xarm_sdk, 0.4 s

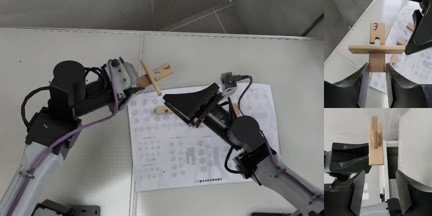R 305 28 209, 62 78 -5, -3 -4 -100, 53. L 337 107 227, 47 -79 -39, -86 -51 0, 27. Camera 146 42 1028, 17 1 -99, 4 -100 0
right.set_servo_cartesian([304.7, 27.6, 209.0, -92.6, 0.0, -38.6])
right.set_gripper_position(518)
left.set_servo_cartesian([337.1, 106.7, 227.2, -179.4, -67.2, -60.0])
left.set_gripper_position(264)

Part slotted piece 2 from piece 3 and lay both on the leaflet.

right.set_servo_cartesian([309.3, 31.4, 217.1, -90.9, -0.3, -38.1])
right.set_gripper_position(526)
left.set_servo_cartesian([337.1, 106.7, 227.3, -179.3, -67.3, -60.1])
left.set_gripper_position(0)
